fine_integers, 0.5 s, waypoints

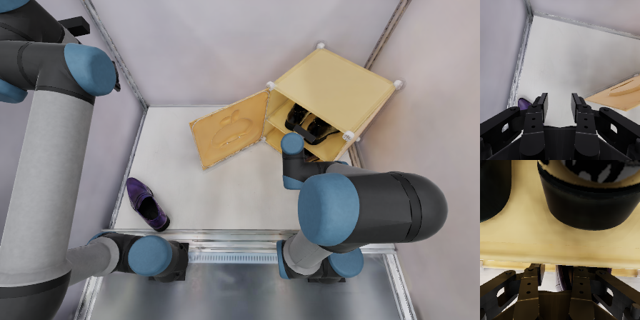R 460 -227 110, 45 -26 -85, -64 -76 -11, 30. L 411 396 527, 32 -3 -95, 17 -98 9, 30. Camera -79 8 960, 50 2 -87, 1 -100 -2
46005,-22717,10983,27475,-10544,8187,3013,41105,39613,52661,30254,2844,4892,3033

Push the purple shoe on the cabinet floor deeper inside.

40154,-20412,19718,25347,-10285,9167,2999,41096,39616,52645,30259,2838,4887,3012
